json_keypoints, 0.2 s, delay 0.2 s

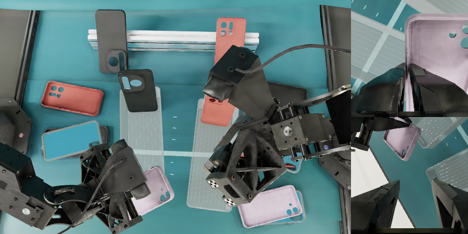R -86 -79 335, -8 55 -83, 77 -50 -40, 34. L -105 60 171, 29 -47 -83, -87 -49 -3, 2. Camera -158 -31 790, 28 3 -96, 4 -100 -2
{"right": {"points": [-76.5, -144.7, 434.6, -106.5, -65.7, 345.3, -65.2, -92.4, 323.8]}, "left": {"points": [-140.1, 116.0, 271.1, -115.0, 54.3, 170.6, -95.5, 65.2, 171.3]}}

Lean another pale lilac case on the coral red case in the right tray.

{"right": {"points": [-111.1, -181.6, 417.9, -130.6, -91.1, 336.9, -96.0, -123.6, 310.5]}, "left": {"points": [-154.2, 76.5, 296.6, -114.1, 2.0, 210.9, -98.2, 14.0, 210.2]}}
